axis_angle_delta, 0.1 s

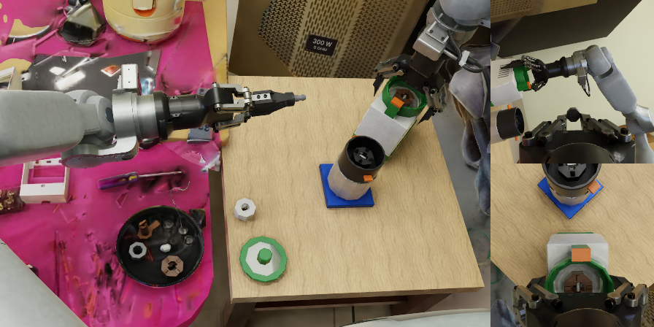R 584 -245 88, 0 0 -100, 67 74 0, 96. L 477 19 248, 9 -99 9, -19 7 98, 19. Camera 3 205 869, 50 -16 -85, -9 -99 14

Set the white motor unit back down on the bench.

right position: 0.0 -0.1 -0.7; rotation: -0.99 -0.15 -0.01 0.3; gripper: 9.6
left position: 0.0 0.0 0.0; gripper: 0.0
